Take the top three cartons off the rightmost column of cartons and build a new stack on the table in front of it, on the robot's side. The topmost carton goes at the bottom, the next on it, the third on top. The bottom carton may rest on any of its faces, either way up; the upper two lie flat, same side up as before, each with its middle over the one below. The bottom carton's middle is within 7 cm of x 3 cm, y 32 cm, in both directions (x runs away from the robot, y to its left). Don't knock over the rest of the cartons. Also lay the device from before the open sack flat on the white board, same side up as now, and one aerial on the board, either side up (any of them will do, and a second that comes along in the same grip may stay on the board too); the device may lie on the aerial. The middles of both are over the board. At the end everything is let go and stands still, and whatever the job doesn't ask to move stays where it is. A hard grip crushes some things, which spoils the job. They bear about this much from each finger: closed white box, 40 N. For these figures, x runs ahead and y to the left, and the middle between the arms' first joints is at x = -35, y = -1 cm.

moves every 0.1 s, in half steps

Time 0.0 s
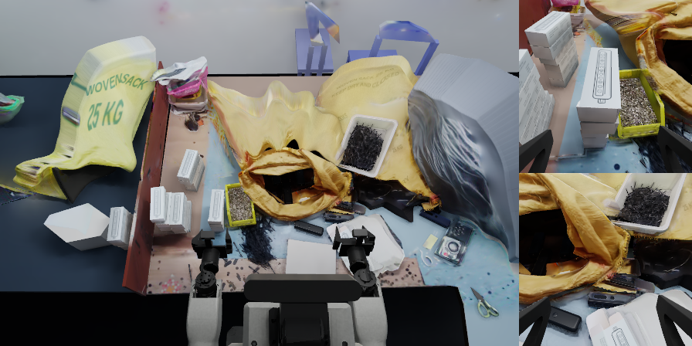C562 R577790352499534594600499502089e572783193 L457794351501536593600497501089e462783192

L498514520492502502495
L498528540488504503495
L496532556487506505490
L497526558487508505490
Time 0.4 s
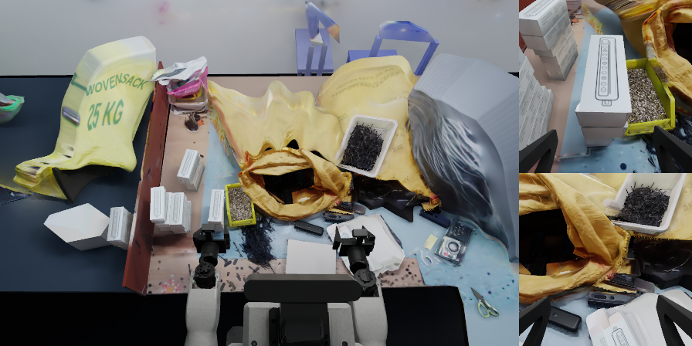C562 R577790352499534594600499502089e572783193 L456800356501544590600499499081e460785198

L500516556492504502493
L504506554
L508500542e495512542
L511500531e495508531
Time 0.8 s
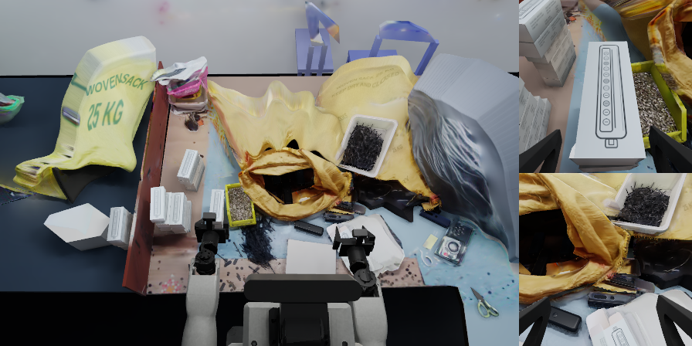C562 R577790352499534594600499502089e572783193 L455802366502546589600501497074e457789209

L508500525
L502502515499502498495
L504500507499500498495
L504498502499500498490
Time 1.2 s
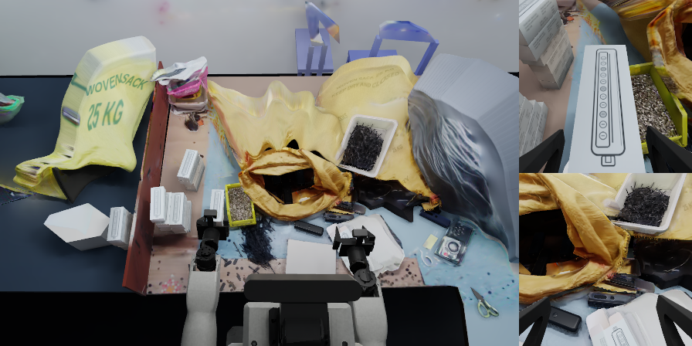C562 R577790352499534594600499502089e572783193 L456803368502547588600501497067e456789212

L505498501499500498490
L505498501502500499490
L505498501502500499490
L503498501500500500490
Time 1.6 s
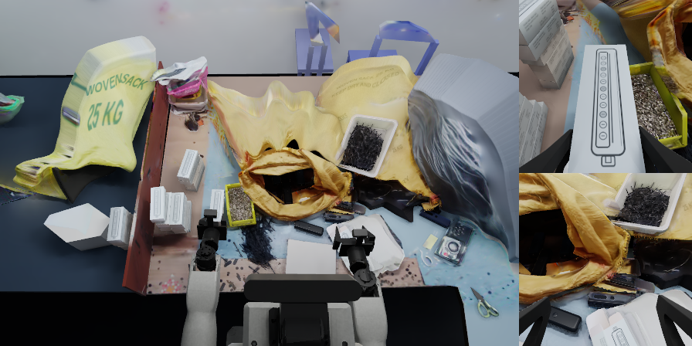C562 R577790352499534594600499502089e572783193 L456803368502547588600501497053e456789212

L500498500500500500490
L500500500500500500490
L503500501500500500490
L501500502500500500490
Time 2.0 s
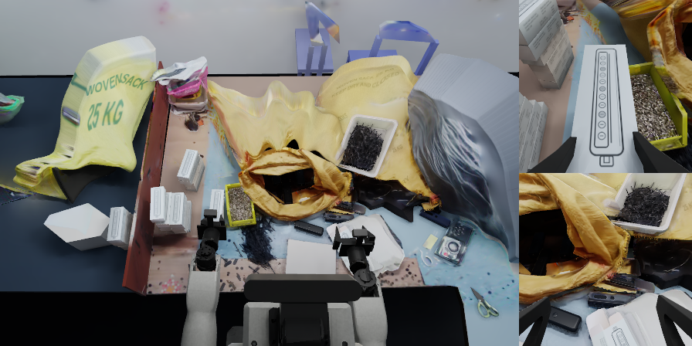C562 R577790352499534594600499502089e572783193 L456803368502547588600501497040e456789212

L500498500500500500490
L500498500500500500495
L500500500500500500495
L500484488500500500495
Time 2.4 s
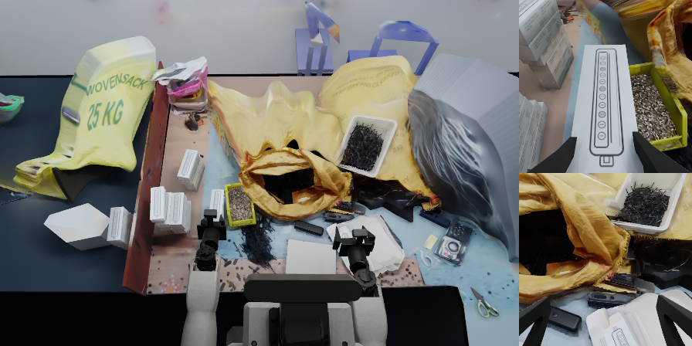C562 R577790352499534594600499502089e572783193 L456803368502548588600501497039e456789212

L499464475500500500505
L501468481
L499488491
L498504497
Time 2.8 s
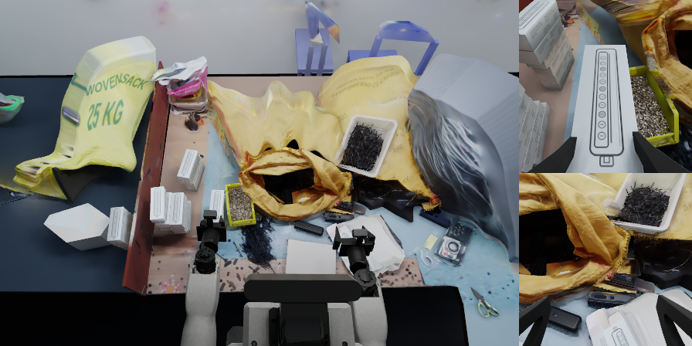C562 R577790352499534594600499502089e572783193 L456798365502547588600501497039e456789210

hold
hold
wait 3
L493498472500498500500
L487498443500494500500
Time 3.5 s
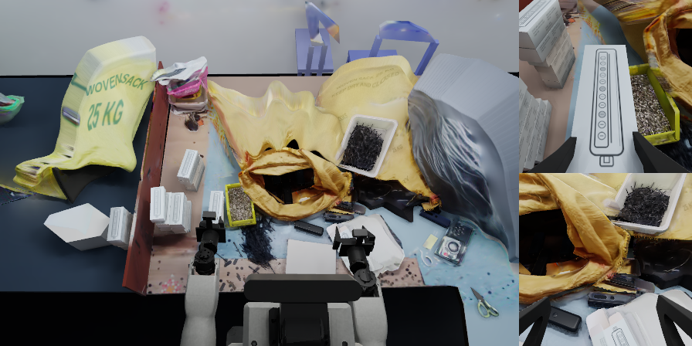C562 R577790352499534594600499502089e572783193 L455798363501547588600501498040e456788208

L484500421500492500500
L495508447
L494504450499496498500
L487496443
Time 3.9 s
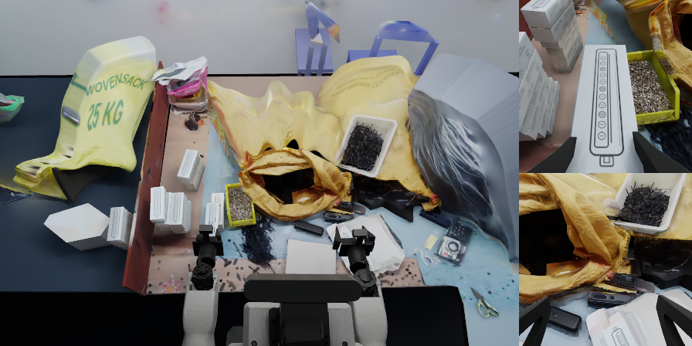C562 R577790352499534594600499502089e572783193 L453800353499548587600501501040e458785197

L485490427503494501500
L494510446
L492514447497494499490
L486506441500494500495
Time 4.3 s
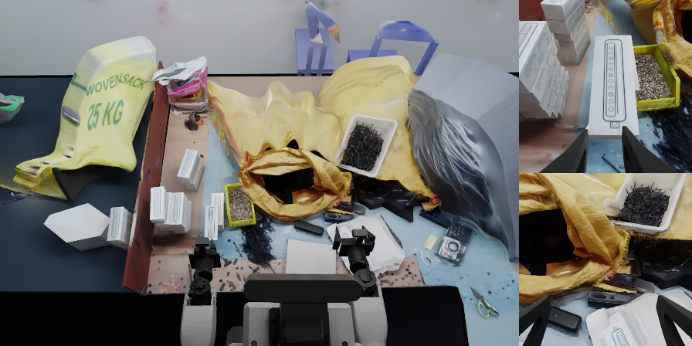C562 R577790352499534594600499502089e572783193 L450798341495546588600501505027e460779185

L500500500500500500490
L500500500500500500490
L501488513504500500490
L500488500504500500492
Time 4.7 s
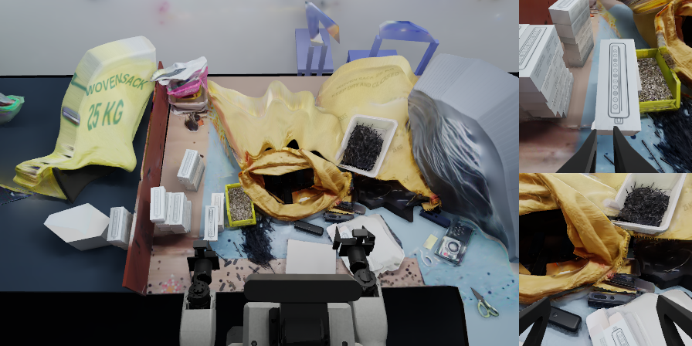C562 R577790352499534594600499502089e572783193 L450796340495545589600501506012e461778183

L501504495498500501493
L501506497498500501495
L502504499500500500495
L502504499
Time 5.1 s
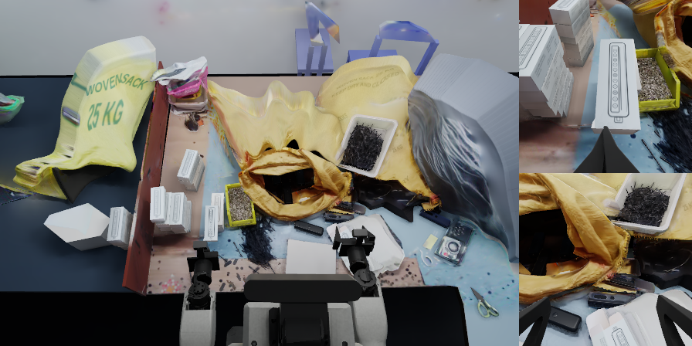C562 R577790352499534594600499502089e572783193 L450796340495545589600501506000e461778183

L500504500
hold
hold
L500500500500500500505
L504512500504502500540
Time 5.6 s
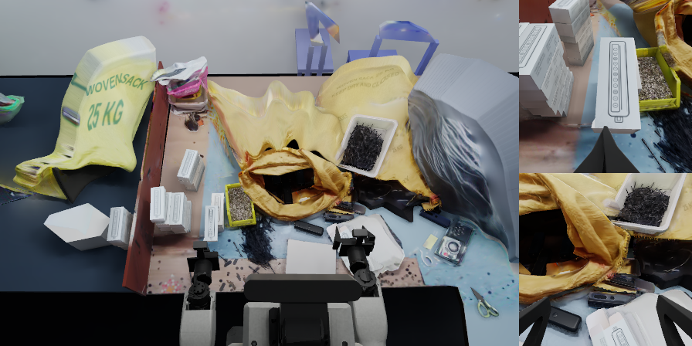C562 R577790352499534594600499502089e572783193 L450797339495545589600501506000e461778183

L508524498512504500540
L507524496507502500540
L508526493504504500540
L506518499509504499532e482496492
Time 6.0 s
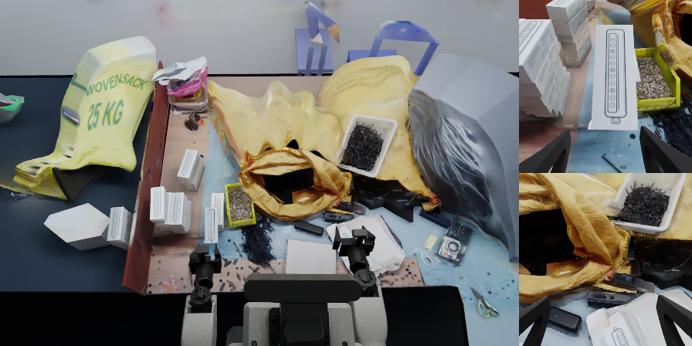C562 R577790352499534594600499502089e572783193 L451801339496538592600500504065e460776180

L507516500509504499517e481496495
L503516498503502501505
L502512499503500501500
L504510500507502500500
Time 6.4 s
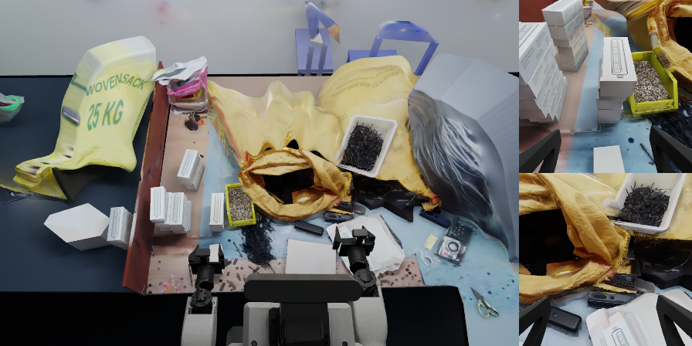C562 R577790352499534594600499502089e572783193 L452803339498534594600500503075e458776180

L507514500507502500500
L505518497505502501500
L506512499
L502504499
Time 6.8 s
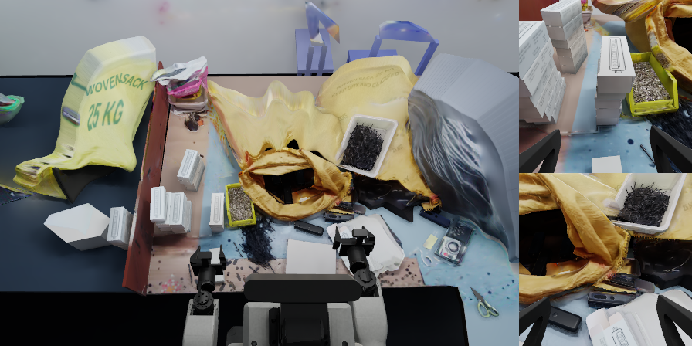C562 R577790352499534594600499502089e572783193 L452806339498531595600500502075e458775179

hold
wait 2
L505520481497498499500
L509544460492494498500
L513560446487492498500
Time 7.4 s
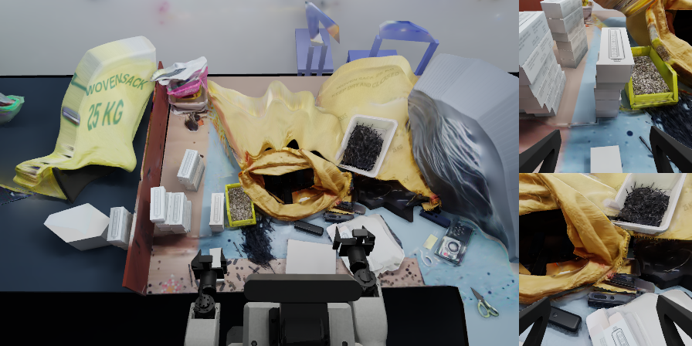C562 R577790352499534594600499502089e572783193 L453810335496534594600500504075e460774176

L513564444486492499500
L509558448487492498500e505478469
L507552452490492499500e497480474
L506534466493496500500
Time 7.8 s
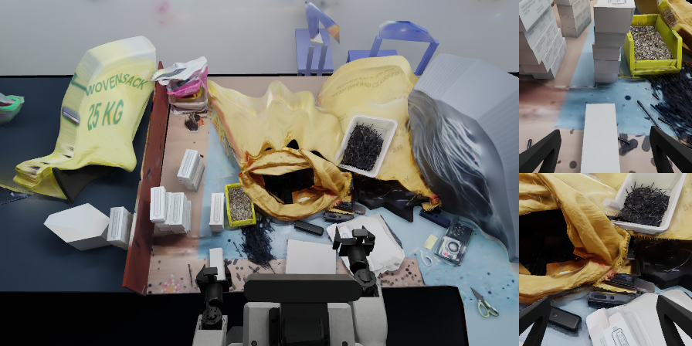C562 R577790352499534594600499502089e572783193 L456821325492541591600499509075e462770171

L501528474493496500500
L503526477493496500500
L503524477496496500500e490492492
L505522481496496500500e486494492
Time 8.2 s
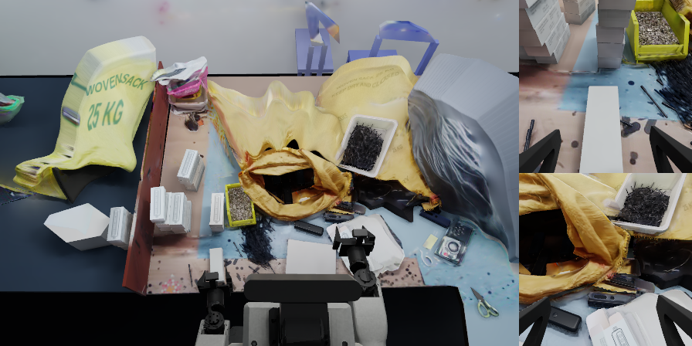C562 R577790352499534594600499502089e572783193 L456825322489544589599500512075e463768169

L505522481
L497516488496498500500
L498512489
L500512488497496499500
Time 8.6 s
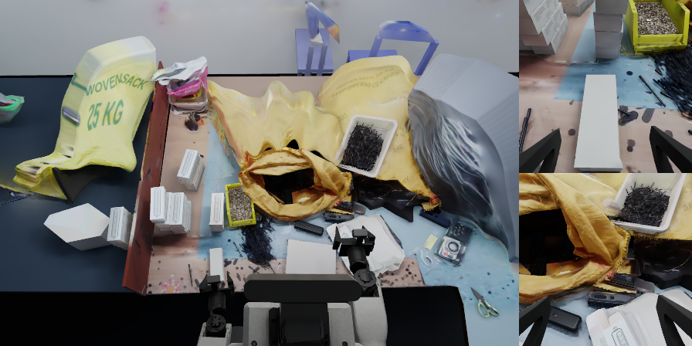C562 R577790352499534594600499502089e572783193 L457828319489545588599500512075e461767168

L499514487e485496495
L500514488496498500500e482496497
L503508494
hold
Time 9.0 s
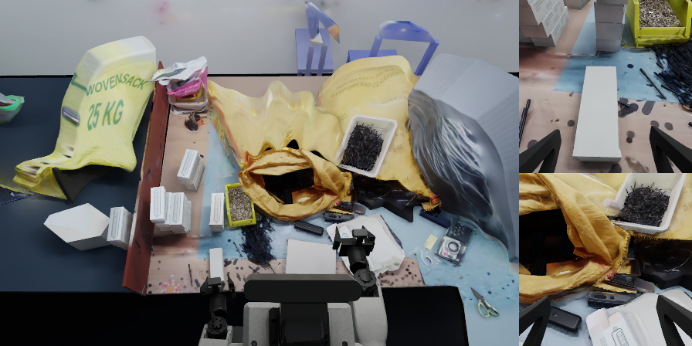C562 R577790352499534594600499502089e572783193 L458830317488547587599500513075e459767167

hold
hold
L490528511500502500500
L483550522500506500500
L480558526500506500500
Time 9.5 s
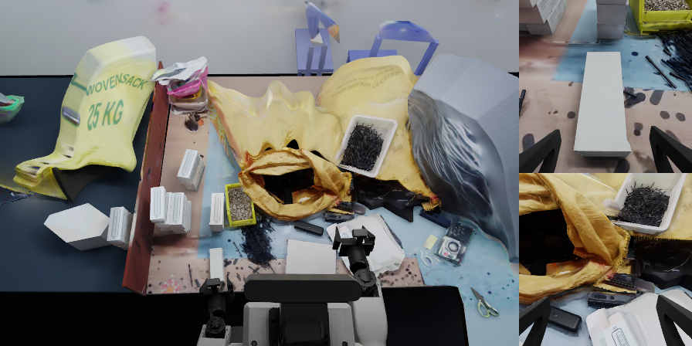C562 R577790352499534594600499502089e572783193 L455838317489549586599501512075e458768170

L487538529
L498528524
L502518515
L503514510
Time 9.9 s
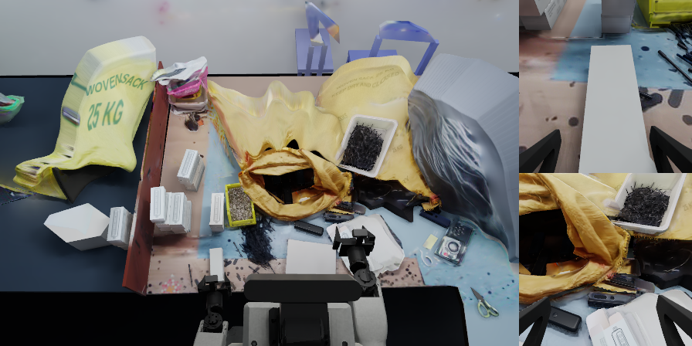C562 R577790352499534594600499502089e572783193 L453843321489548587599501511075e456772174

L503508510
L504506507502500499495
L504500507502500499495
L506498506502502499490
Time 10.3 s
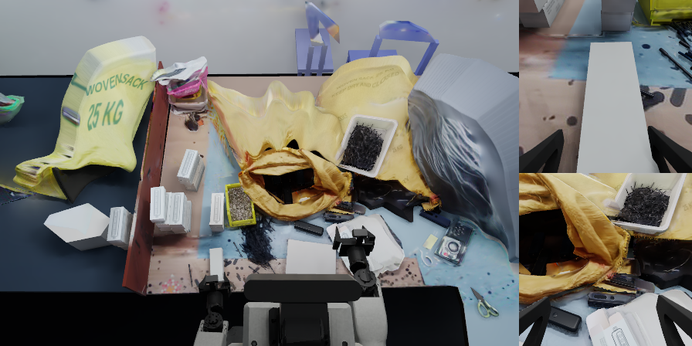C562 R577790352499534594600499502089e572783193 L453844321489548587599501511069e457772175

L505498504502502499490
L504498502502500499490
L502498503502500499490
L502498503500500500490
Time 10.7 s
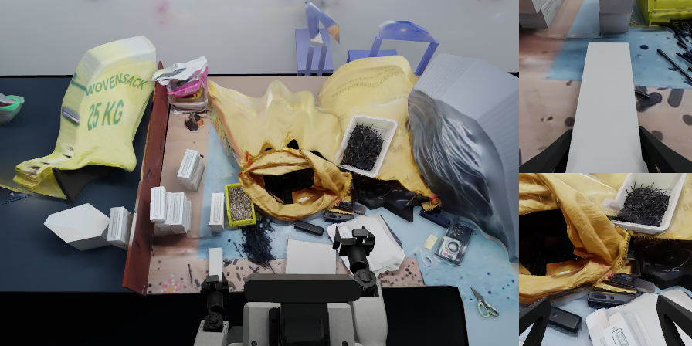C562 R577790352499534594600499502089e572783193 L453844321490548587599501511054e457772175

L499498503500500500490
L501498502500500500490
L500500500500500500490
L500500500500500500495
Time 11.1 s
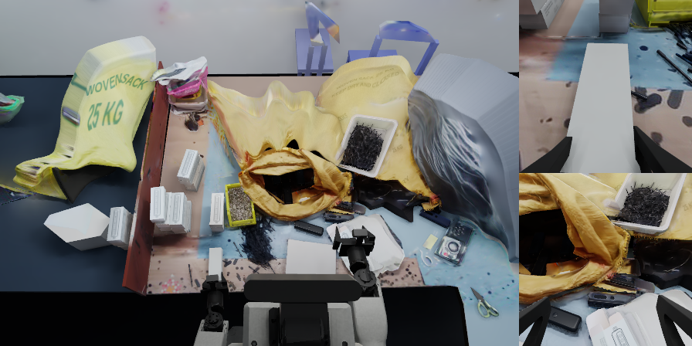C562 R577790352499534594600499502089e572783193 L454844322490548587599501511046e457773175

L500500500500500500495
L497480499500500500495
L495460499500500500505
L496466500
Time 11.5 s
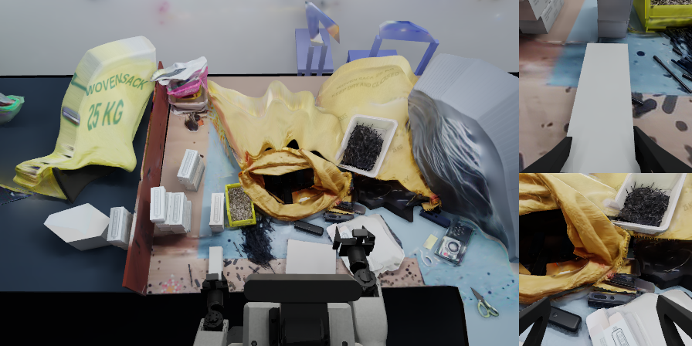C562 R577790352499534594600499502089e572783193 L454840322491548587599500511046e457772174

L496486498
L498500497
hold
hold
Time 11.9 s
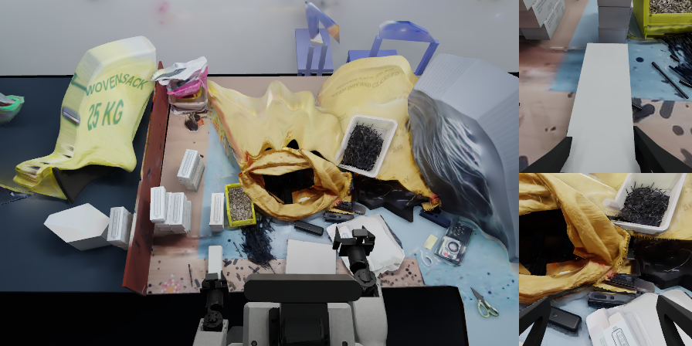C562 R577790352499534594600499502089e572783193 L454839322491547588599500511046e456772174

hold
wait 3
L475502508500494500500
L454504513500490500500
L449502516500490500500
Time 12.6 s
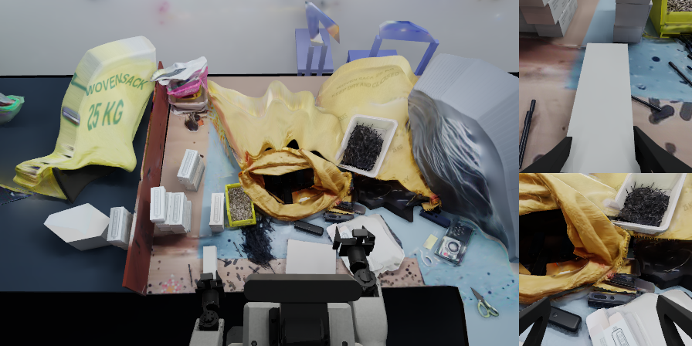C562 R577790352499534594600499502089e572783193 L449839322488548587599500514046e456772174

L464498518500492500500
L474498515500494500500
L484496512
L491504508
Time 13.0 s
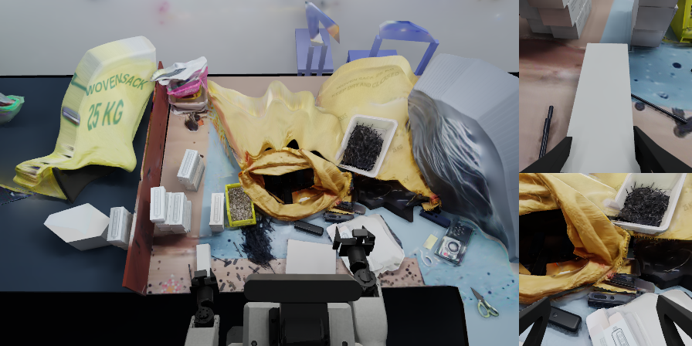C562 R577790352499534594600499502089e572783193 L442840324484548586598501518046e456773176

L494510506
L494514506
L494512506503498501500
L493510509
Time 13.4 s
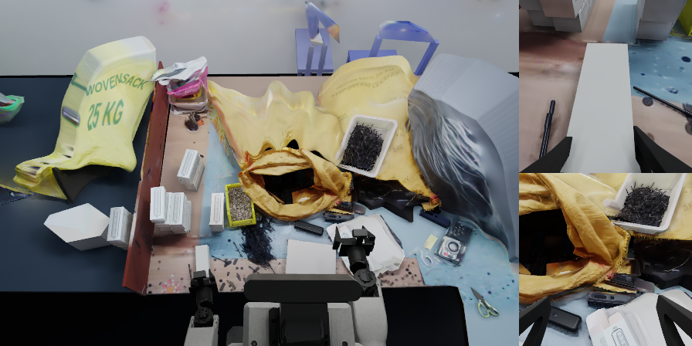C562 R577790352499534594600499502089e572783193 L441843324483549586598501519046e456774177

L495508507
L498504508
L499500505502500499518
L499500503502500499518
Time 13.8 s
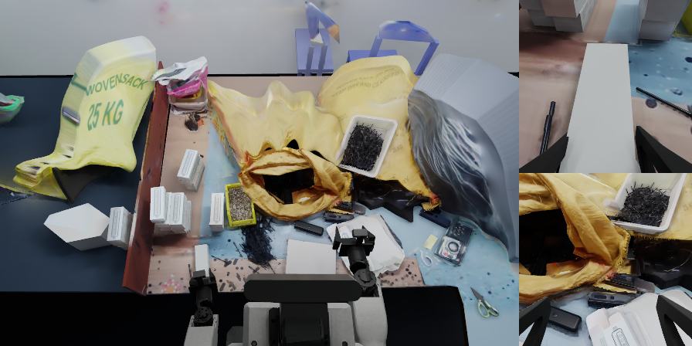C562 R577790352499534594600499502089e572783193 L441844325483548586598501519051e456775178

L499500503500500500512
L502500503
hold
hold
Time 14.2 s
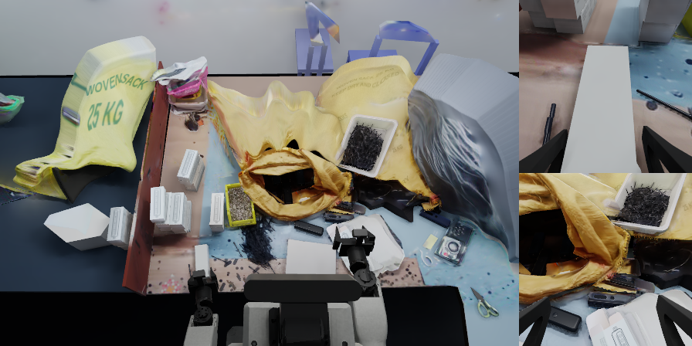C562 R577790352499534594600499502089e572783193 L440844326483547586598500519063e456775178

hold
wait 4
L499462510
L499424519
L513402541504504500500
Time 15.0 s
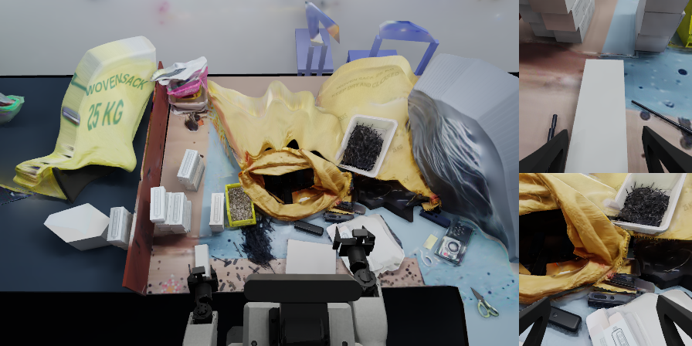C562 R577790352499534594600499502089e572783193 L441836328484549586598501519063e455775179

L522412554504510500500
L532428562503514501511
L539430567503514501511
L543428570502514499507
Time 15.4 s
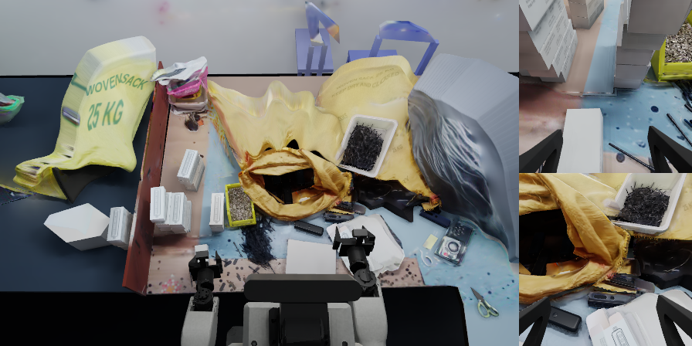C562 R577790352499534594600499502089e572783193 L447823339490549587599500511073e452778185

L542426572503514498500
L540428572504514500500
L540430572503516501500
L525454546503510501500
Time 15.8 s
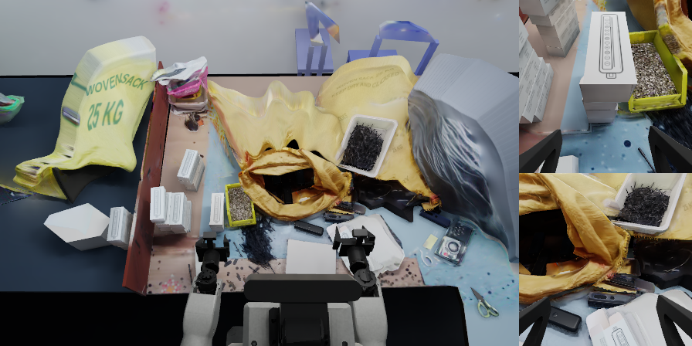C562 R577790352499534594600499502089e572783193 L455810352499549587600500501073e449783195

L505476520
hold
L499506494
L501504497
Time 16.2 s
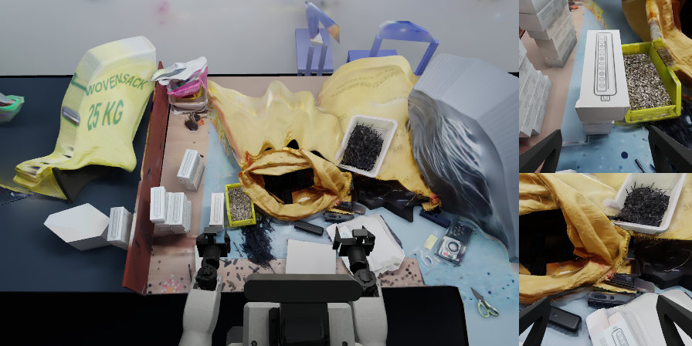C562 R577790352499534594600499502089e572783193 L456808354500547588600500500073e449784197

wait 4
L498510524
L496520549
L496512541
L501496546
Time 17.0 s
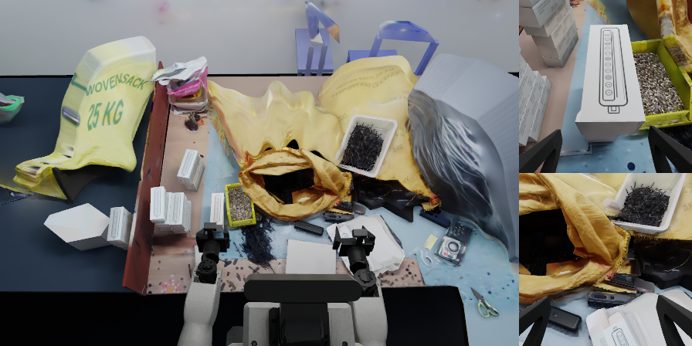C562 R577790352499534594600499502089e572783193 L454812359499548588600501501073e449786203

L505496544
L503502537
L502496531
L502500524
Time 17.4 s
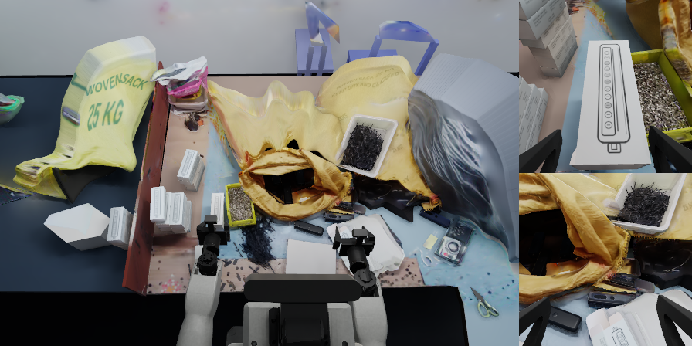C562 R577790352499534594600499502089e572783193 L454811366499547588600501501073e449788209

L502498515500500500495
L503502505497500499495
L503498501500500500490
L501498502500500500490
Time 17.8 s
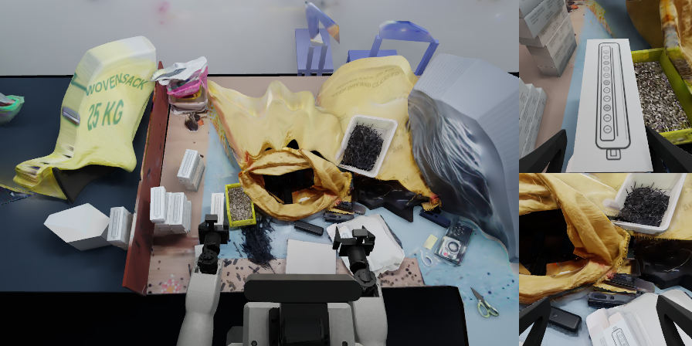C562 R577790352499534594600499502089e572783193 L455812367499548588600501501063e449788211

L501498502500500500490
L502496503500500500490
L501498502500500500490
L503498501500500500490
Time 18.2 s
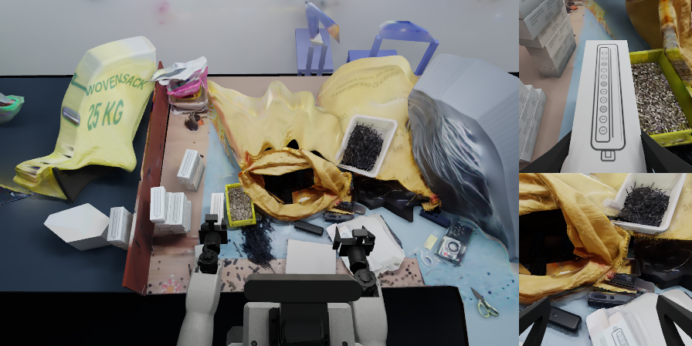C562 R577790352499534594600499502089e572783193 L455812367499548588600501501047e449788211

L500500500500500500490
L500500500500500500490
L500500500500500500490
L500500500500500500490
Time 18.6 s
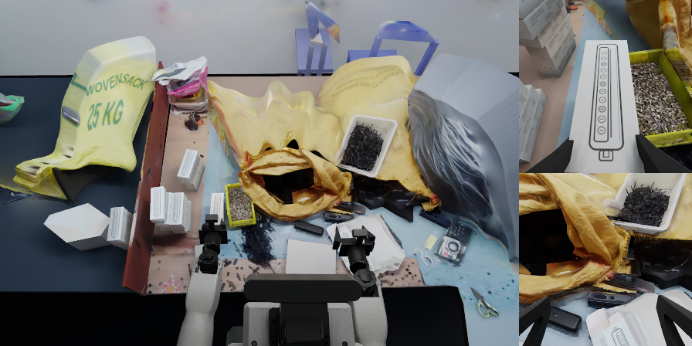C562 R577790352499534594600499502089e572783193 L455812367499548588600501501041e449788211

L500500500500500500490
L500500500500500500495
L500500500500500500495
L500482488500500500495
